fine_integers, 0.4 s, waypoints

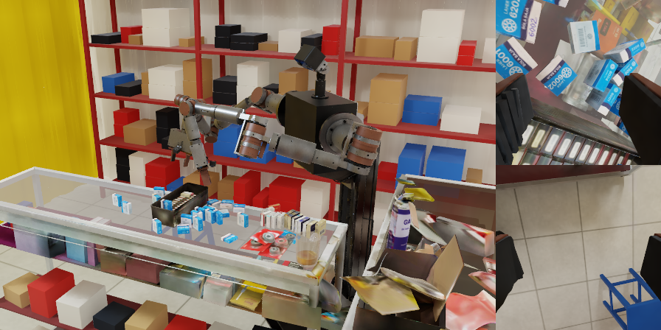R 460 -446 14, 25 2 -97, 62 -77 14, 72. L 470 107 120, -16 37 -92, 27 91 32, 51. Camera 896 1742 801, -32 -88 -34, -94 34 0
45959,-44630,1390,28721,10328,3761,7200,46995,10679,12017,-3528,-28682,-5174,5060

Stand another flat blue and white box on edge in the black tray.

46140,-44537,1565,28729,10312,3802,7200,38891,9018,5982,-6877,-25111,-2043,4904
